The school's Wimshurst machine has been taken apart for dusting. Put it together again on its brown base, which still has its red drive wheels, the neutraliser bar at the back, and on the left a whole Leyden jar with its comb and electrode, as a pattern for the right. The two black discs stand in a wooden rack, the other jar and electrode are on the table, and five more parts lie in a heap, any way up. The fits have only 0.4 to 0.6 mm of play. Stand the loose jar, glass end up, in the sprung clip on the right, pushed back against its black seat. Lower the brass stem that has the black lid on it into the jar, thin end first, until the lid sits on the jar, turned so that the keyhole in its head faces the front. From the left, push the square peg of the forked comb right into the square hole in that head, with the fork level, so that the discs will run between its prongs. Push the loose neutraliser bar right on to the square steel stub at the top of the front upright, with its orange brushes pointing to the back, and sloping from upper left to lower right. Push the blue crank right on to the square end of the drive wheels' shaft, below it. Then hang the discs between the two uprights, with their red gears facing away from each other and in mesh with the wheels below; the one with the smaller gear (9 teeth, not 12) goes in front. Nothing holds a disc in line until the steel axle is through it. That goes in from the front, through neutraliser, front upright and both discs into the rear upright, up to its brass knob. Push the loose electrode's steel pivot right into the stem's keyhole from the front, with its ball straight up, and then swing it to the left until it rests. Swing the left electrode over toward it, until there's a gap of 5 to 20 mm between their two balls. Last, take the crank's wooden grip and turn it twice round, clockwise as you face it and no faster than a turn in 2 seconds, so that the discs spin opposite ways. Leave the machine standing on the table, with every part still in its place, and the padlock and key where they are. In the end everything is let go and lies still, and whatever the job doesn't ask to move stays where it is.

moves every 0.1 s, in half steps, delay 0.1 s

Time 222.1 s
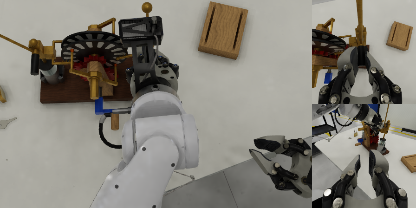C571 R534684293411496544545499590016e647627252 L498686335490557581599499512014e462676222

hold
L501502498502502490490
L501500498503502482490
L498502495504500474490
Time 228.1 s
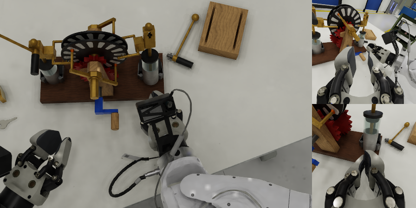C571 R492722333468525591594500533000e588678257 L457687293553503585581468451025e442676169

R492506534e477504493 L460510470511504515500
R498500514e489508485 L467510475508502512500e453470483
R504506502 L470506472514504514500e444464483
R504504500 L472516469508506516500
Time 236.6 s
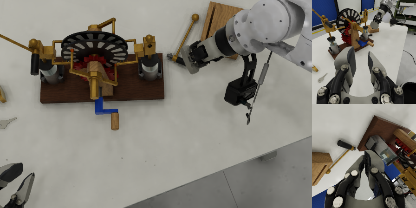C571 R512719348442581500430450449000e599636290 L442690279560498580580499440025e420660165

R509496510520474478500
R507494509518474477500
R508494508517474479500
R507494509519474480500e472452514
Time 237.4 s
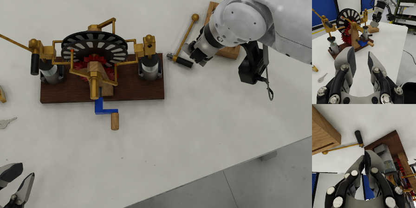C571 R516718352468594508447489416000e590623295 L442690279560498580580499440025e420660165

R500508504511484485500e465470505
R495514502505492493500e466474503
R504516506504496495500
R502514505503498497500
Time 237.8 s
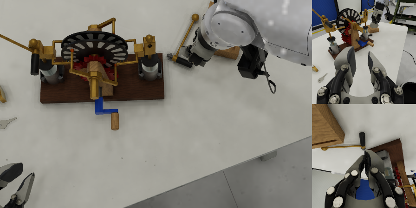C571 R516719353477596512457501410000e584619296 L442690279560498580580499440025e420660165

R498514504
R497516501501496498500e470488500
R499516502e468482500
R506506507504498495500
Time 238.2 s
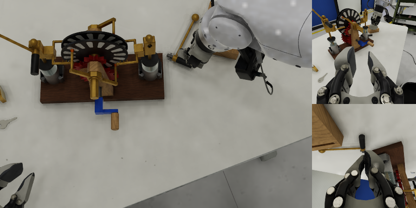C571 R515723354477596513458502409000e580619296 L442690279560498580580499440025e420660165

R505500504
hold
hold
hold
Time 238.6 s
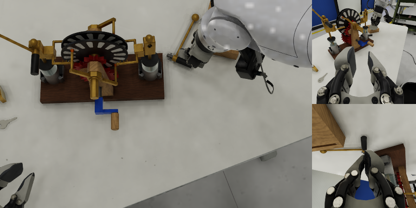C571 R515723354478597514458504409000e578618295 L442690279560498580580499440025e420660165

hold
R498518506499498497529
R495534507499498497529
R497532501499500497521
R498528499498500499505e469510496
R495526502e466510494
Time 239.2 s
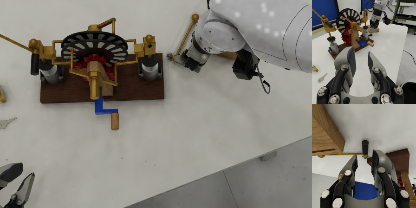C571 R514728355479597513459503409028e574621295 L442690279560498580580499440025e420660165

R500524506
R499518502
R498518499
R496516500
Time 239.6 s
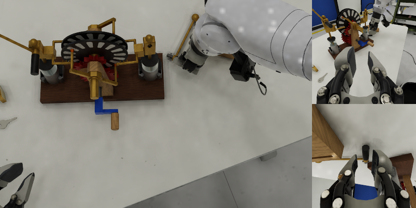C571 R514732356479597513459504409028e570624294 L442690279560498580580499440025e420660165

R496516498
R496516498
R498512499e481506494
R499508497e484500496
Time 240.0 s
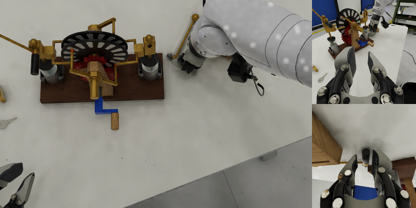C571 R513735356479597513459503409028e568626293 L442690279560498580580499440025e420660165

hold
hold
hold
R499500502500500500472
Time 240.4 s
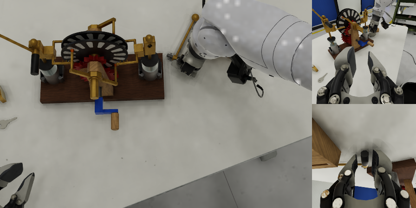C571 R513735356479597513459503409028e567626293 L442690279560498580580499440025e420660165

R499500502500500500472
R499500497498500499484
R499502497498500499487
R499502497500500500487
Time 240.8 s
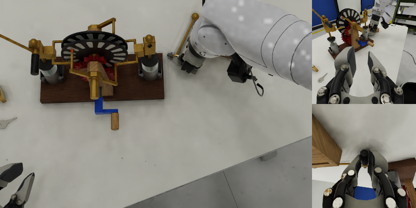C571 R513735357480597513459504409014e566626293 L442690279560498580580499440025e420660165

R499502497500500500487
hold
hold
hold
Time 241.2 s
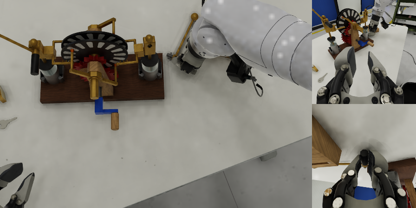C571 R513735357479597513459504409014e567625293 L442690279560498580580499440025e420660165

hold
R501480498
R501458498
R500436480
R500430454504506502490
R498444436
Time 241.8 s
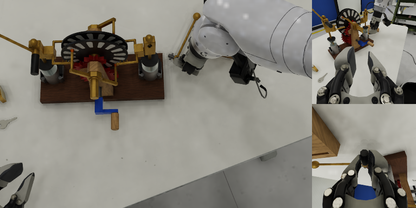C571 R514728352481597513458504409014e570617295 L442690279560498580580499440025e420660165

R496458436501504503490
R499468439
R498476436501504503490
R499482435501506503490
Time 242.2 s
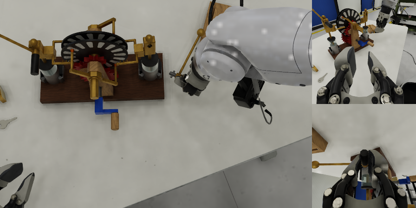C571 R514721338481597514455504411014e577605295 L442690279560498580580499440025e420660165

R498486432499506502490
R497496434502506501490
R497504434
R498508432499504502490
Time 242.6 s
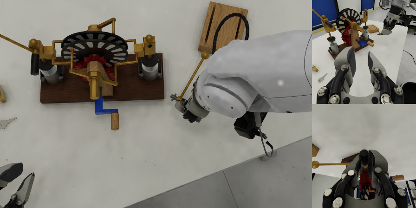C571 R515721324481597515451504413014e580601294 L442690279560498580580499440025e420660165

R499512441
R499516450501504503490
R501516457
R499512465500504500490
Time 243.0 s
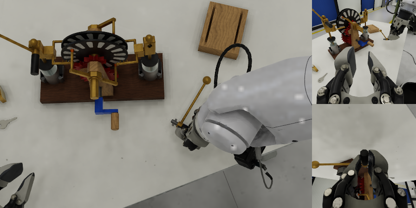C571 R515724312481597516449504414014e581602295 L442690279560498580580499440025e420660165

R498508478
R496512488e504518502
R497514497e503518503
R498514499
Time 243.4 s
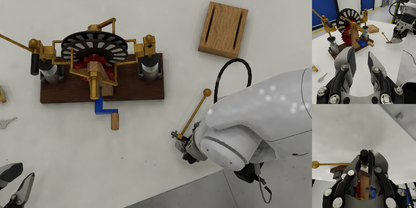C571 R515727307482597516448504415014e581605295 L442690279560498580580499440025e420660165

R498512506
R498512504
R498512504
R498510504
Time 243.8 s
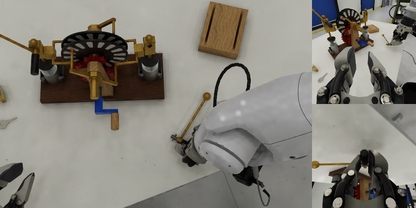C571 R515730306481597515448503415014e581607295 L442690279560498580580499440025e420660165

R500504506
R500500506
R499498508
R499498508
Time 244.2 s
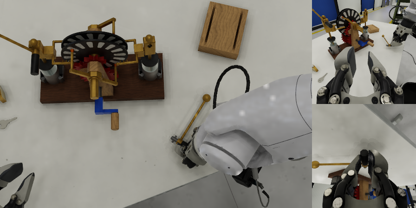C571 R515731306481597515448503415014e580608295 L442690279560498580580499440025e420660165

R500498506
R500498506
R500498504
R498498504
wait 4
R500506500
R500512500
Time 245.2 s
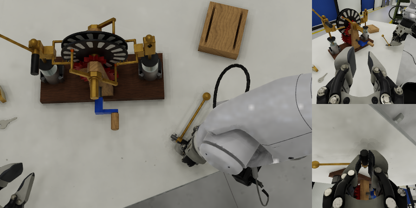C571 R515731307481597516447504415014e580608295 L442690279560498580580499440025e420660165

R501516498500502500490
R502516496
R502516496
R502516496
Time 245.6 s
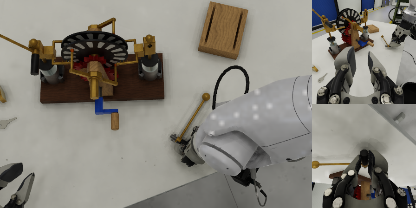C571 R515733308481597517447505416014e580610296 L442690279560498580580499440025e420660165

R502510496
R502506496
R502502496
R500502496
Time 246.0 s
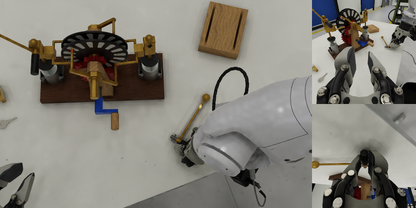C571 R515735308481597517446505416014e579611296 L442690279560498580580499440025e420660165

R500502496
R500502496
R502502496
hold
R500500500500500500515
R500500500500500500515
R500500500500500500513
hold
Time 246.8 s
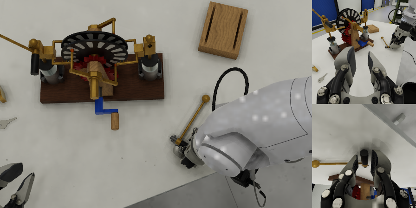C571 R515735307481597517447504416026e579611296 L442690279560498580580499440025e420660165

hold
hold
R507472499499502502500 L500500500500500500495
R513444495 L500500500500500500495
R518442510493514512500
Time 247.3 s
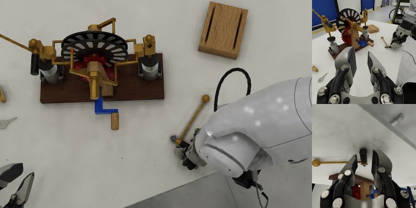C571 R516732306481597516446504416028e582610295 L442690279560498580580499440022e420660165

R520456519485524520500 Le481480505
R527472529483528521500 Le476478505
R521476528482528523500
R522480531482528523500
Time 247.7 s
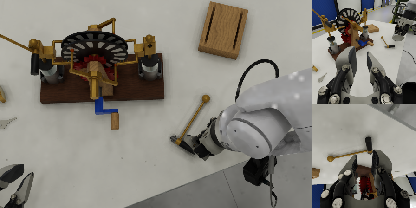C571 R520725308470595509435487425028e595606294 L442690279560498580580499440020e418658165

R522482531484528522500
R523484529483528521500
R523484529482528523500 Le481480505
R524484532483528521500 Le480480507
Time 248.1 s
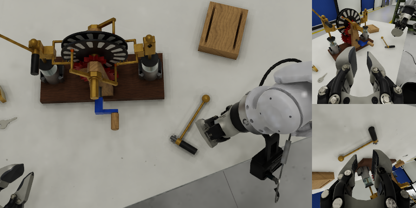C571 R523722312458591504426469440028e607608291 L443690279560498580580499440020e418658165

R525484528483528521500
R523484529483528521500
R525486528481528520500
R525484528483526521500
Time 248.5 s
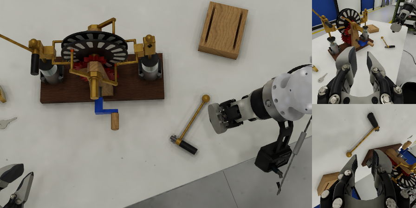C571 R528718317443582502423448463028e618612286 L442690279560498580580499440020e416656166

R525484528483526521500
R525484528483528521500 L520506510491498505500e487484501
R524484530483528521500 L542512520480498511500e487484501
R523486527483526521500 L562512522477502514500
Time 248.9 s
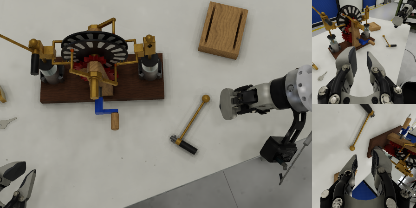C571 R532715322431572503428432486028e625615282 L445691281559504581581498441020e415654166

R524488525483524519500e526522478 L567514526476500516500
R518492518488516512500 L551508519485500511500
R516490520488518512500 L552504520485502511500
R518486520487520516500 L560516527477500514500
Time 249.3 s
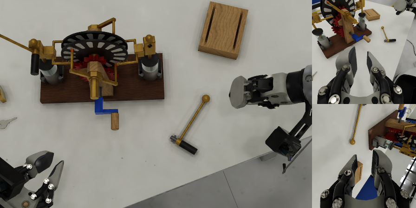C571 R535712326423564507436423504028e629618278 L455694286557524579582498442020e414654168

R518492518490516513500 L554502522485500509500
R518492518488518512500 L554502522485500509500
R518488520484522517500 L561514525479500515500
R516492518490516513500 L555500523485502509500
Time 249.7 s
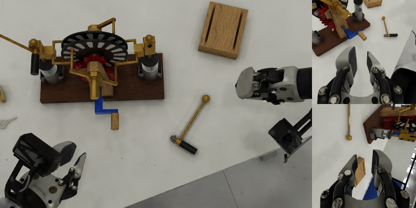C571 R538710329418556512447418520028e632619276 L465698290552542574583497444020e415658173

R519492517491516511500 L555500525485500509500
R519486521485520515500 L560512527479498515500
R516492518488516512500 L560500523485502509500
R516492518490516513500 L556500526487502510500
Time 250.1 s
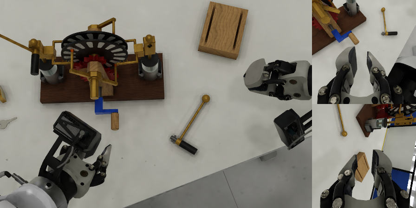C571 R540708332415549517458415532028e633620274 L475700294547556568584497445020e419664182

R519488521486520518500 L559512529479500515500
R518492518488516512500 L555504525485500511500
R517492516488516512500 L555502529485500511500
R519486521487522516500 L559516529479500515500
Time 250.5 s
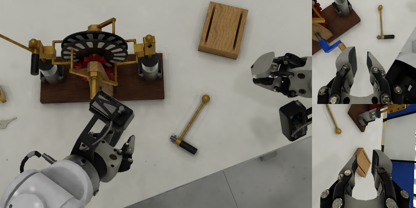C571 R543705335412541524473415545028e635622272 L486702300540570559584498446020e426669196

R519492517491518511500 L556504526485502509500
R515490515488516512500 L556504526485500511500
R516486518484520517500 L559514529478498517500
R515490515488516512500 L559504525485502511500
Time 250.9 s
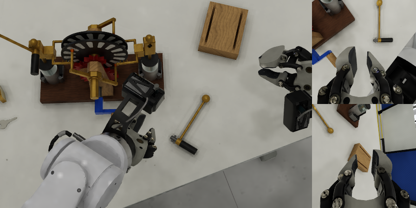C571 R546703339412534533489418556028e636623270 L496705305531582548585498447020e434671211

R516492513488516512500 L556504528485502511500
R518486518486520518500 L558516528477498514500
R515490515490514513500 L555506525485500511500
R514492514490514513500 L556506526485502511500e545462575
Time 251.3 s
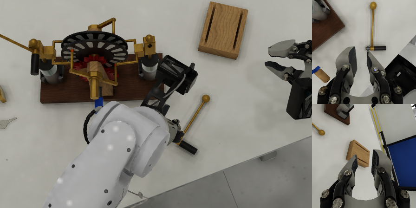C571 R549700342413529541504422563028e638623269 L506708310524590536585499448020e445670225

R518488520487520516500 L558518526479500515500e560448586
R517490516488516512500 L549510527483500515500
R517488516488518514500 L539522521491500507500
R521486522483524519500e511508483 L527544518494500504500
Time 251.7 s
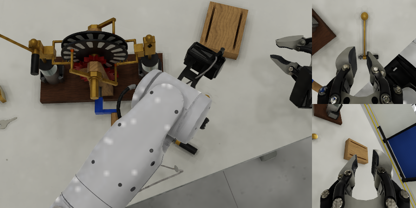C571 R552698346416523549521430568028e639624267 L517711316515596524586500448020e456662240

R523486523483526521500 L514534508e516484518
R523484523482526523500 L508510501e496484514
R523484523482526523500 L498498504
R525484523483526521500 L495502502
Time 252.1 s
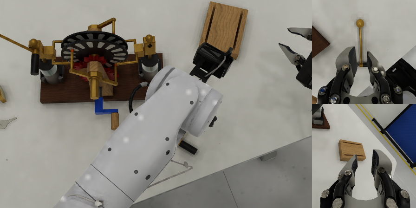C571 R556694351424518562544445570028e640625265 L520716317514596522585499448020e460659243

R523484523481524520500
R523484523483524521500
R523482523483524521500 Le488488508
R523484523483526521500 Le487484510
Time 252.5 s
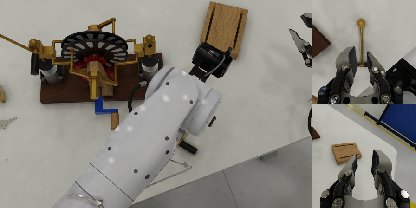C571 R561691356434516573565463567028e642624263 L520716317514597522586499448020e460659243

R522482524482526523500 L492498503
R519484521483522521500
R514488514491514511500
R511488511494512510500
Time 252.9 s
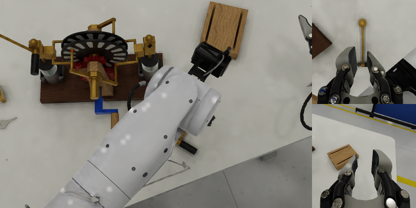C571 R565688361445517582579481558028e642624262 L519716317513597522586500448020e459657244

R512490514491514511500
R512490514492512510500 Le489484511
R511488511494510510500 Le488482512
R508490508498508506500 L497498503
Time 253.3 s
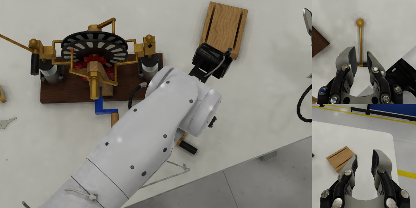C571 R567686363451518585585491551028e643624262 L520716317514597522586499448020e458656245

R505492509496508505500
R507492509492508508500
R508486512494510508500
R507490509498506506500
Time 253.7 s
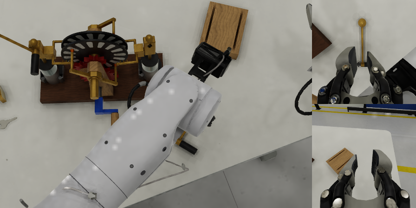C571 R569685365455520587589497546028e643623261 L520716317514597522586500448020e457655245

R501494503 Le492486508
R501496503 Le492488508
R501496503 L492500503
R501496503
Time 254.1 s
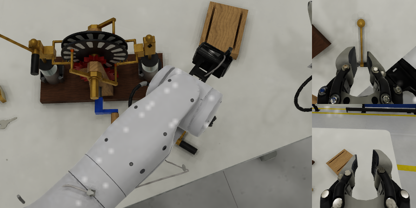C571 R569685365456520588589499545028e643623261 L520716317514596522585500448020e456654246

R501496503
hold
hold
hold
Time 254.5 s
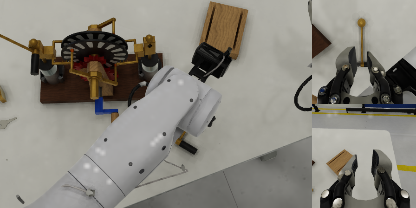C571 R569684365456520588589499545028e643623261 L520716317514597522585500448020e456654246

hold
L504520502
L505536504
L505532498499500502500
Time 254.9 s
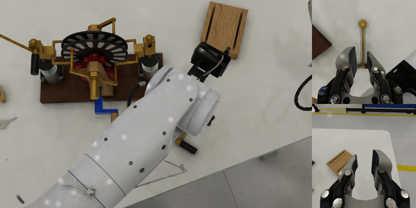C571 R569684366456520588589499545028e643623261 L519718318514596523586500448020e457654246

L507524499
L508524501
L506524500
L507520499
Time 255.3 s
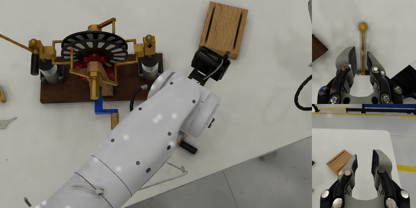C571 R569684366456520588589499545028e643623261 L520723319513596523586501449020e460655246

L507516499
L506516500
L506516500
L506516500
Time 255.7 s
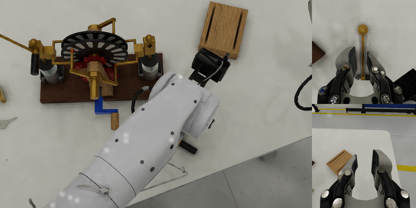C571 R569684366456520588589499545028e643623261 L520726319513597523586501449020e461655246

L507512499
L505506498
L505502498
L503502497
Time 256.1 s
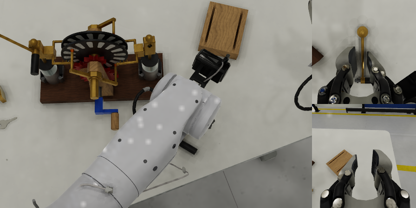C571 R569684366456520588589499545028e643623261 L521728320513597523586501449020e463655246

L503502497
L503502499
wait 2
L501502498500500500480
L501502498500500500480
